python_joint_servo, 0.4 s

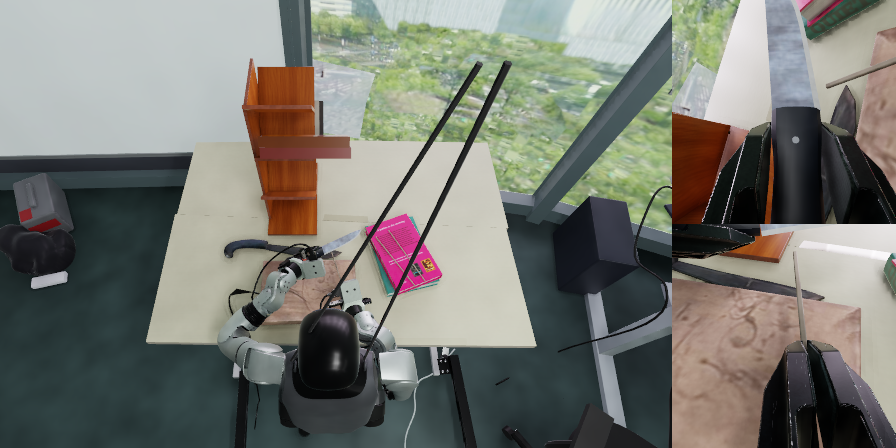R joints -10 -8 22 -56 28 70 -32, 260 -24 94, 87 29 -39, 31 -95 1, 2. L joints -38 41 -30 -27 12 34 -31, 350 52 115, 73 -56 -39, -61 -28 -74, 27. Camera -176 2 1170, 51 0 -86, 3 -100 2
right.servo_j([-0.173, -0.141, 0.386, -0.980, 0.482, 1.224, -0.553])
right.gripper.move(0.002)
left.servo_j([-0.657, 0.714, -0.519, -0.480, 0.204, 0.585, -0.548])
left.gripper.move(0.027)

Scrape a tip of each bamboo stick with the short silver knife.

right.servo_j([-0.173, -0.141, 0.386, -0.980, 0.482, 1.227, -0.553])
right.gripper.move(0.000)
left.servo_j([-0.539, 0.802, -0.504, -0.570, 0.146, 0.373, -0.591])
left.gripper.move(0.000)
